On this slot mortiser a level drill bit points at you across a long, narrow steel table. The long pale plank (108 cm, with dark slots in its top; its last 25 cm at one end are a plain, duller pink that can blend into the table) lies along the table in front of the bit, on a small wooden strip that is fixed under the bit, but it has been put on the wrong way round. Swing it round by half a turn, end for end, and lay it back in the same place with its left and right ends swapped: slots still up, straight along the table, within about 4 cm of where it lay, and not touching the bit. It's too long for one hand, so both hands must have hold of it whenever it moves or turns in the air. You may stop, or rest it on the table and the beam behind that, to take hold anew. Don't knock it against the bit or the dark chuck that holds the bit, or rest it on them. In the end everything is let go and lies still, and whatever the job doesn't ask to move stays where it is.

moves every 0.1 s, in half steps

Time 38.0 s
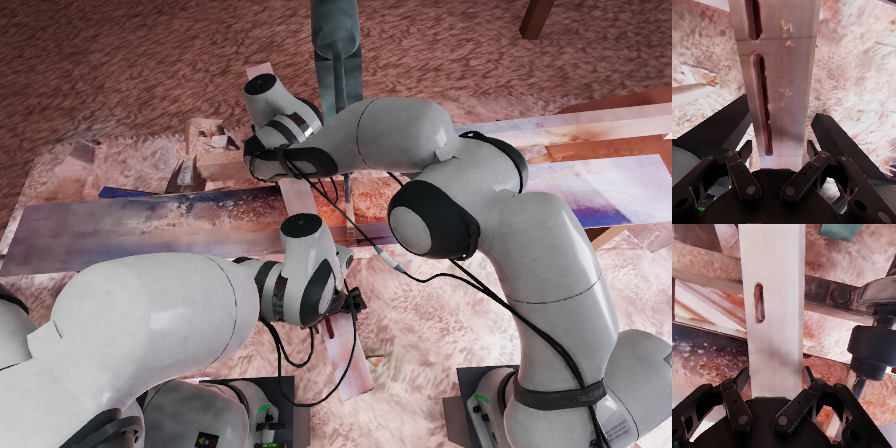C563 R451719391500600500596500529089e533612311 L481719289508596474596500528090e436563245

R497518503 L505518497
R497518503 L504520498
R497520503 L504520498
R497520503 L504522498
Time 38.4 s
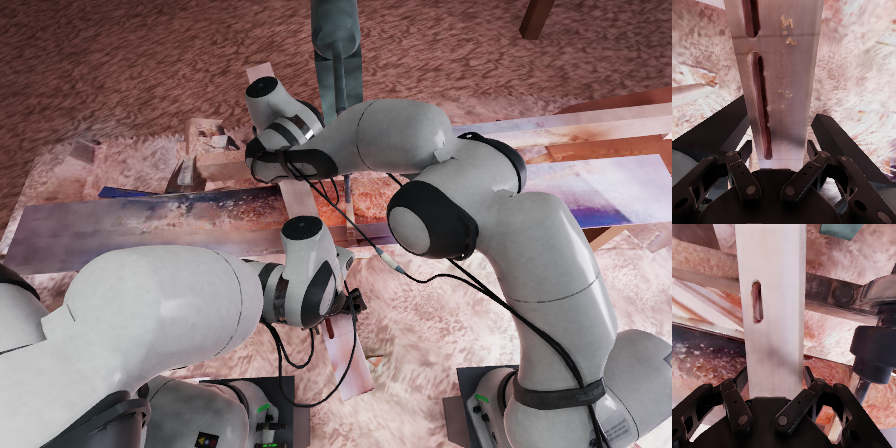C563 R451721391500600500596500529089e532613312 L481721289508596474596500528090e437563248

R495520503 L504522498
R495522503 L505522497
R495522503 L505522497
R495520504 L505522497
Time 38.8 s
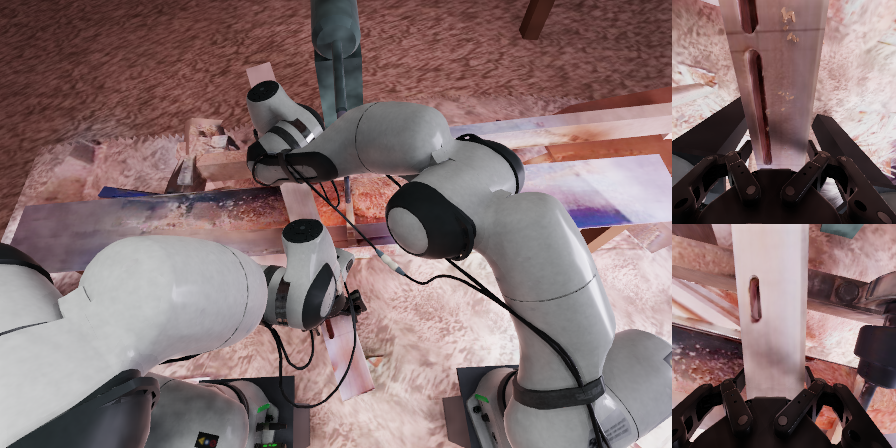C563 R451723391500600500596500529089e532614312 L481724289508596474596500529090e438564252

R495520504 L504522500
R496518506 L504520500
R496518506 L504518500
R496512506 L505514502
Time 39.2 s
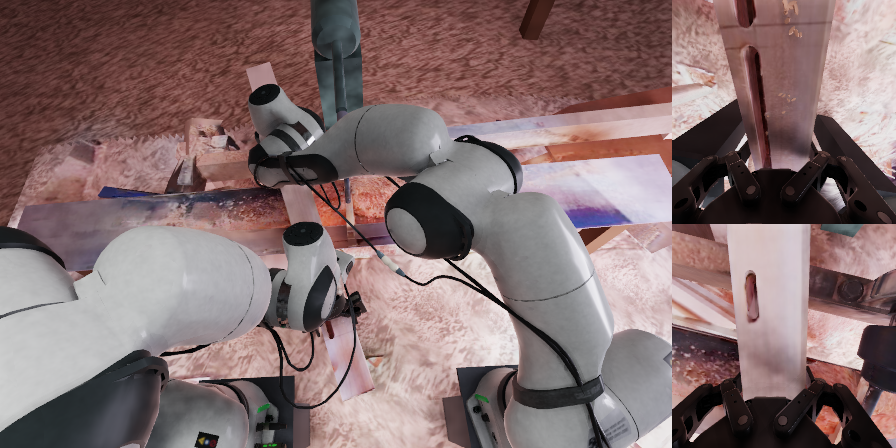C563 R451725391500600500596500529089e532615312 L481726288508596474596500529090e438564255

R494508505 L505510502
R494506505 L507506501
R494504505 L508504503
R494504505 L508504503
R494504507 L508504503
R496504506 L508504503
R496504506 L508504503
R494504507 L508504503
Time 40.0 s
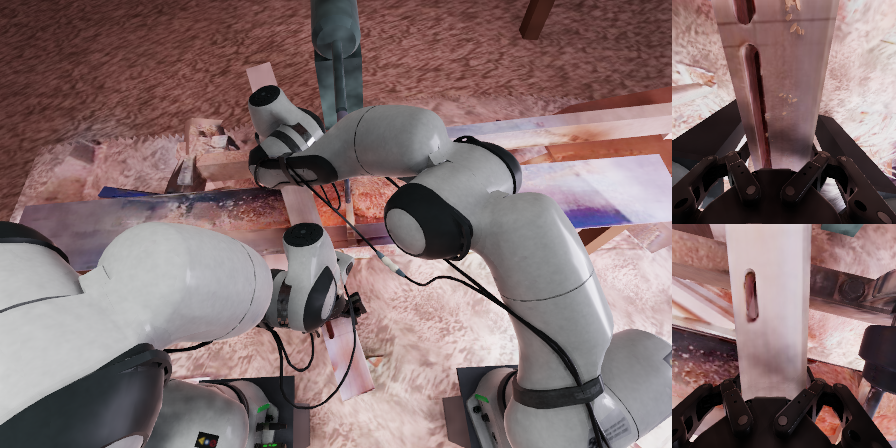C563 R451726391500600500596500529089e532615312 L481727288508596474596500529090e439564256

R494504507 L508502503
R494504505 L506502504
R494502505 L503502503
R494502507
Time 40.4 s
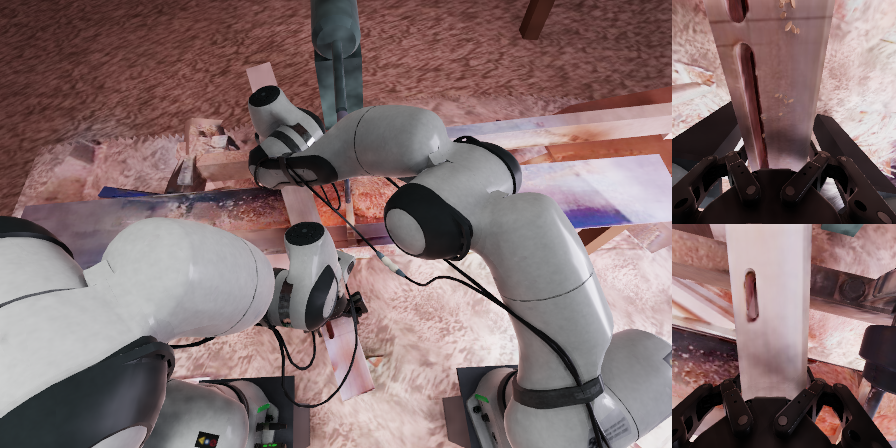C563 R451726390500600500596500529089e532615312 L482727288508596473596500529090e439565257

R496502506
R496502506500500500465 L499498503498500501466
R496500506500500500465 L499498503500500500466
R494500507500500500467 L499498503500500500467
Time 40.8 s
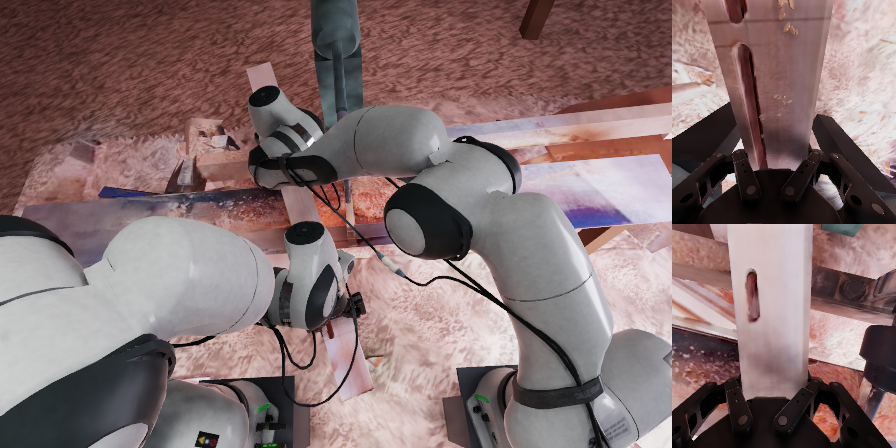C563 R451726391500600500596500529083e532615312 L482727289509596473596500529078e439565257

R498502505500498500472 L498498501498500501477
R498502505500498500472 L498498501498500501477
R498502505500498500472 L498498501498500501477
R496494506 L498492501
R496488506 L498486501
R496470506 L498470501
R496452506 L498452501501500502490
R496422506 L498424501
R496394506503500501490 L497400499
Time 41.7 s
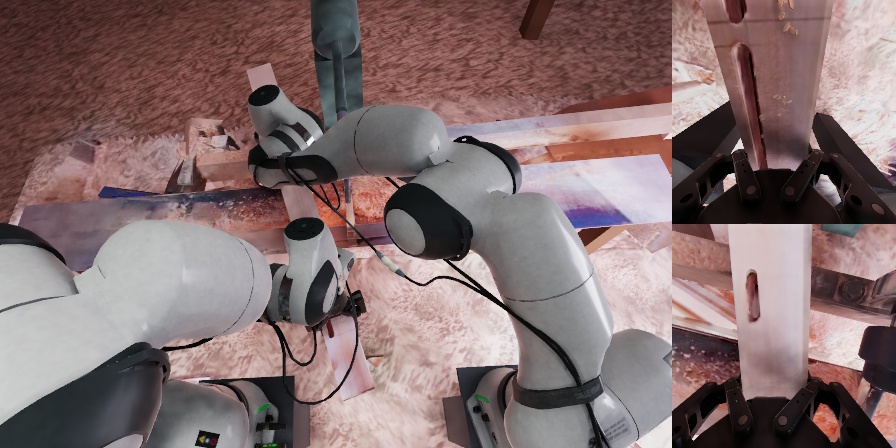C563 R451725391500600501596500529083e532615312 L482724289509595471596500529078e438564253

R498356505 L496374500
R497324503 L495356498508502503490
R495338503 L492384497508502503490
R493332499 L490392493509500505490
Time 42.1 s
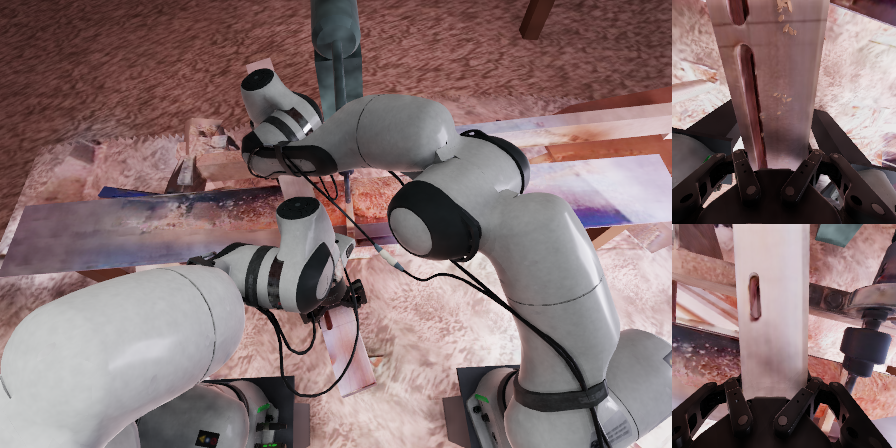C563 R452713392502600502596498529083e533610310 L483708290510595471596499529078e433563234

R491336495 L490398492507500506490
R490348492 L490408487505500506490
R490356492498500505490 L490414487504500505490
R490374492498498505490 L492430488504500505490
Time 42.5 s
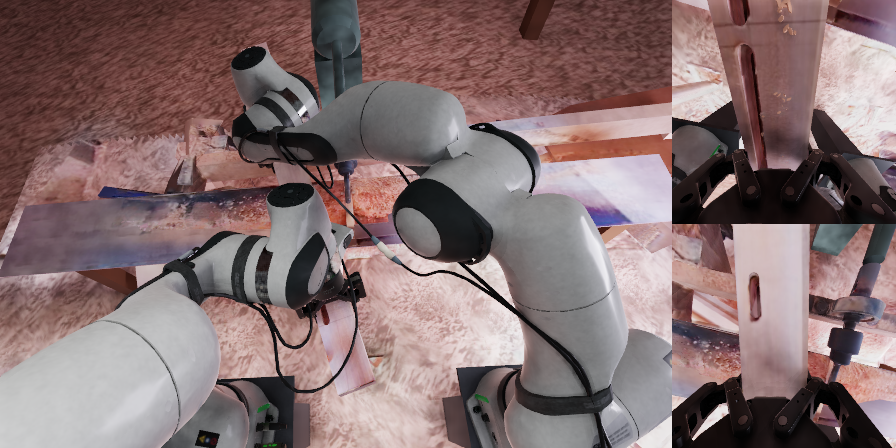C563 R452702393502600503596497529083e534606308 L483698291510596473596498529078e430565222

R490390492498498505490 L492446488503500505490
R490408492498498505490 L494462487503500505490
R490420492496498506490 L494474487503500505490
R491426491496498506490 L494478487501500506490
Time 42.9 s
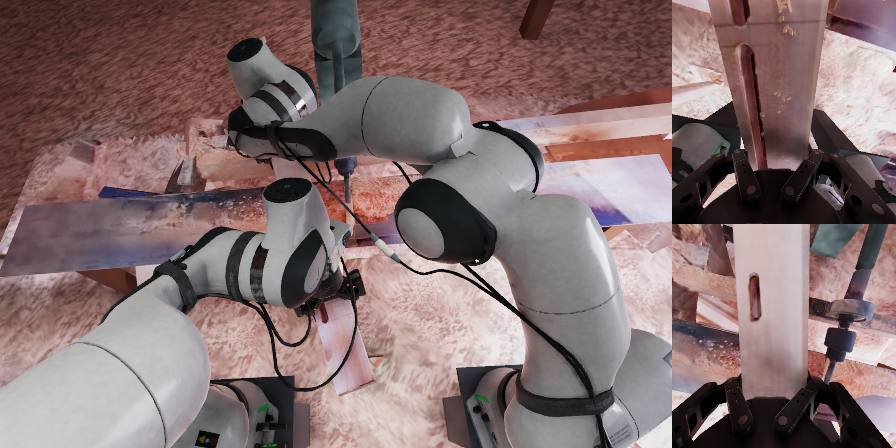C563 R452698393502600504596497529083e534604308 L483694291510596474596498529078e429566217

R490428492496498506490 L494480487501500506490
R490428492496498506490 L494480487501500506490
R490428492496498506490 L494480487501500506490
R490428492496498506490 L494480487501500506490
R490428492496498506490 L494480487501500506490
R494430492 L496482486
R496442491 L496490486
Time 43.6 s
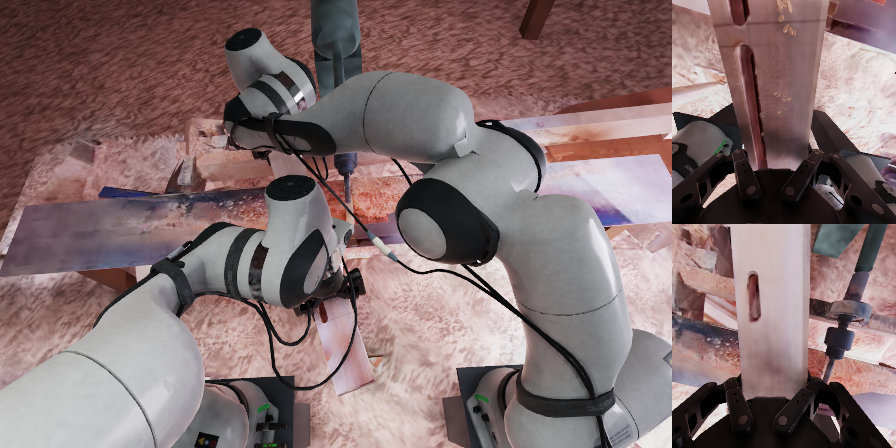C563 R451692392500600502596499529083e534603307 L482691290508597475596500529078e427567216

R497462493 L497498488
R497482495 L497504488
R497496497 L496508491
R497502497 L496508491
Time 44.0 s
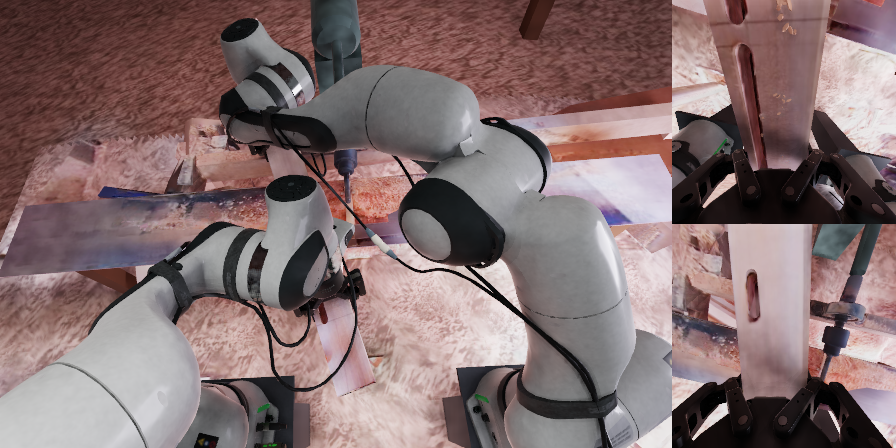C563 R451688392500600502596499529083e535601306 L482690290507597475596500529078e427567214

R497502499 L496508491
R497502499 L497508493
R497502499 L497508493
R497502499 L497508493
R497502499 L497508493
R497502499 L497508493
L497508493
L497508495
L497508495
L498506496
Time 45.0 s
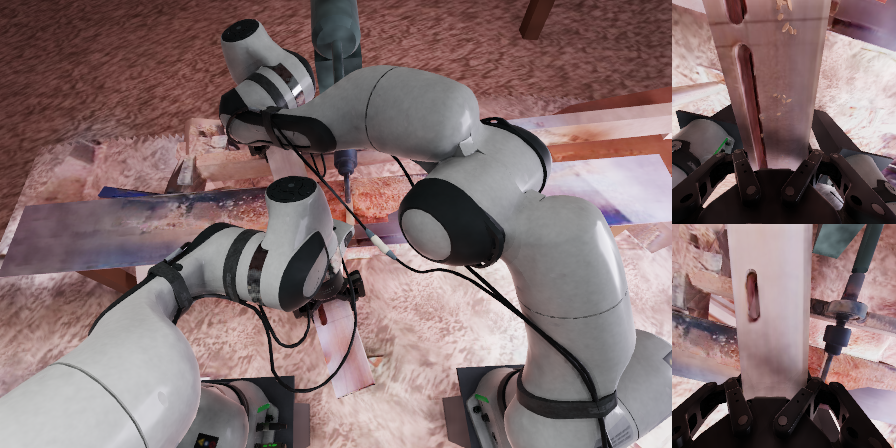C563 R451689391500600502596500529083e535601306 L482691289507597475596501529078e427567215

L499506498
R500500504 L499504498
R506500508503500501490 L501504502
R513500514503502501490 L502504504499504498490
R533500529503508501490 L502504514499510498490
R553500544503514501490 L504504522499514498490
R575500558503520501490 L503504534499520498490
R591498568504524500490 L505504544498524496490
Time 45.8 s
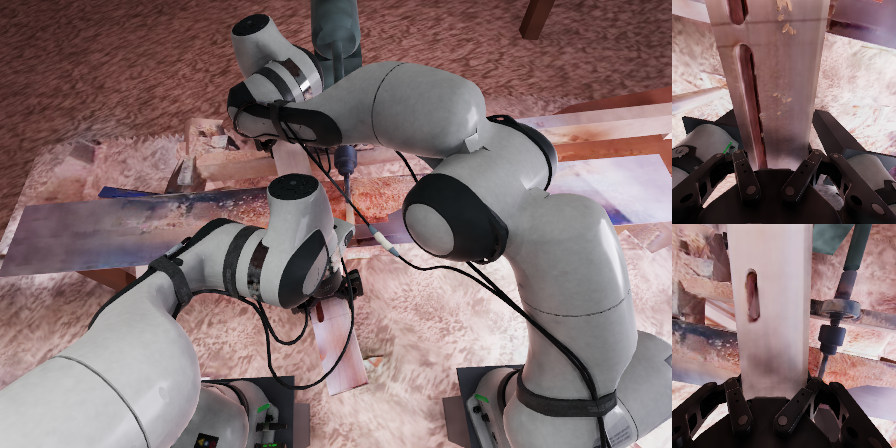C563 R456689395499600500597501523083e537601307 L480691291504597475597502523078e427567216

R595498571504524500490 L506504546498524496490
R595494573506526499490 L495506551497528497490
R593494572506530499490 L484508551497530497490
R592494570506532499490 L474508554497532497490
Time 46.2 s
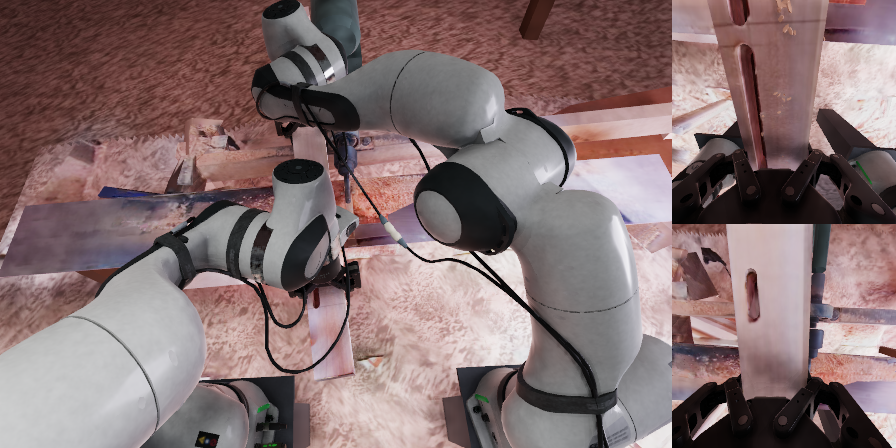C563 R468689403499600500600501509083e541601310 L478690298500597476600502509078e428565222

R572494555508524498490 L479508541497526497490
R564494548507528497490 L462508542497528497490
R560494545507530497490 L445508543497532497490
R559494546507534497490 L433506546497534497490
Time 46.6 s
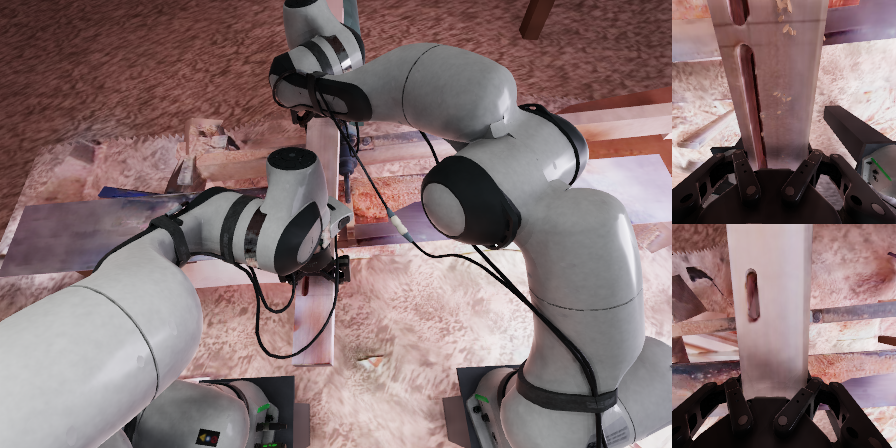C563 R477689409500600500600500495083e544600311 L472690303497597476600501495078e429564226

R551494538505536497490 L420506546497536499490
R543494531505534497490 L415504544497534499490
R533494524505534497490 L409504542497534499490
R524494518505526496490 L427504534497526499490
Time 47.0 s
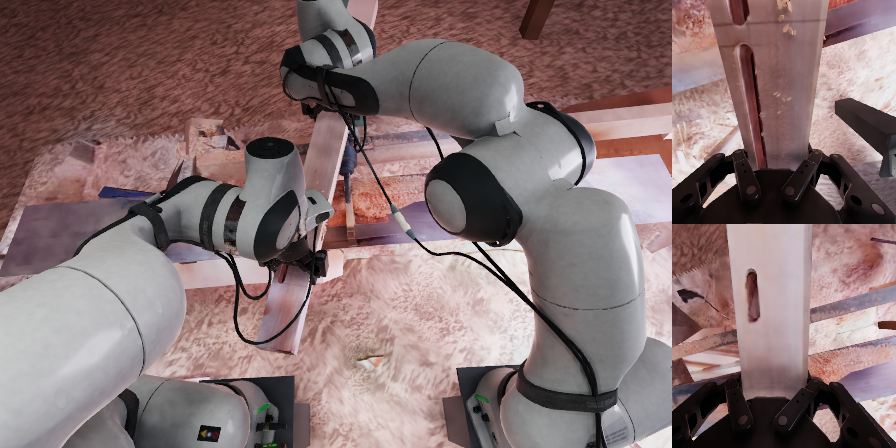C563 R483689413500600501598500478083e545600311 L460690309493597477598501478078e429564228

R517496512505526496490 L424504531497526499490
R510496508505526496490 L419504531497526499490
R509496505505528496490 L408506534497528499490
R508496503505524496490 L422506527497524499490
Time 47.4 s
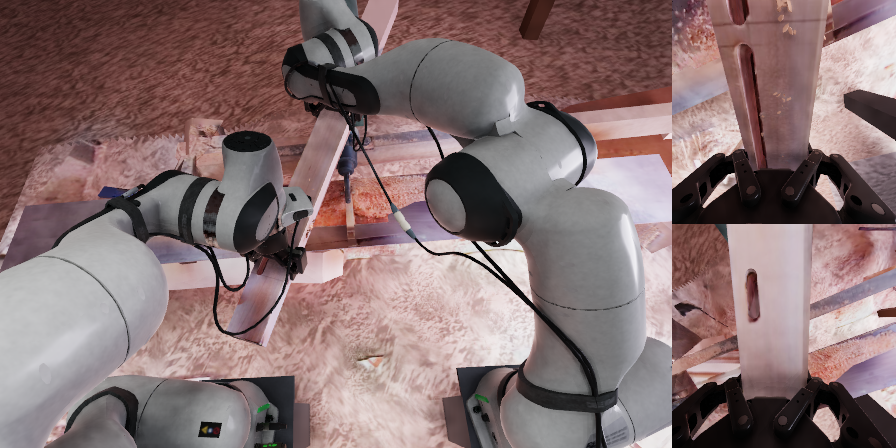C563 R484689413500600501594500467083e545600311 L449690313490597477594501466078e428564228

R502496499505524496490 L420506528497524499490
R500496496505524496490 L418508527497524499490
R498496492505528496490 L406508530499528498490
R501496493505524496490 L422508527499524498490
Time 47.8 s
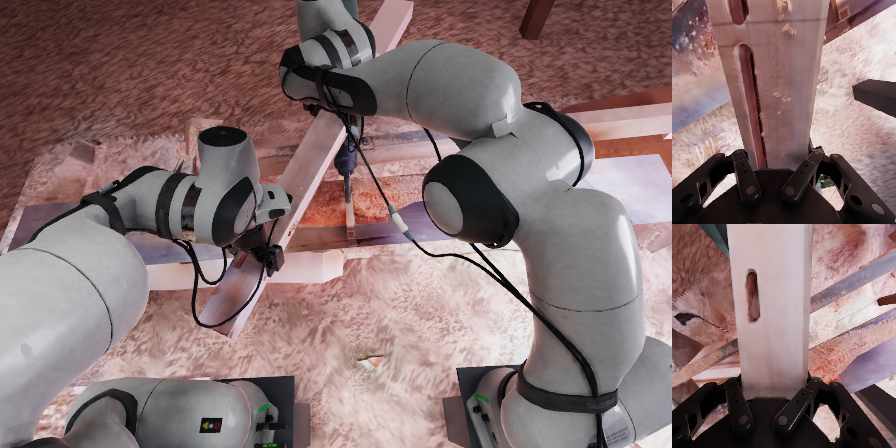C563 R482689412500600500590500457083e544600311 L437690316488597478590501457078e427563229

R499498489505524496490 L420512528499524498490
R499498487505524496490 L419514529499524498490
R495500485505528496490 L409514531501528497490
R499498487505524496490 L423514529501524497490
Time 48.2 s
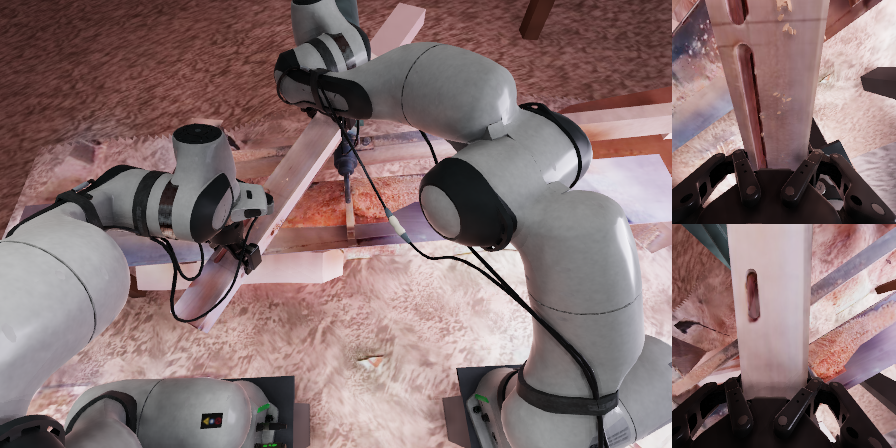C563 R479689410500600500585500448083e543600310 L425690319486597478585501448078e427563230

R494498483505524496490 L420516528501524497490
R493500481505524496490 L417516530502524499490
R489500476505528496490 L407516532500528500490
R493500479505524496490 L421514530500524500490
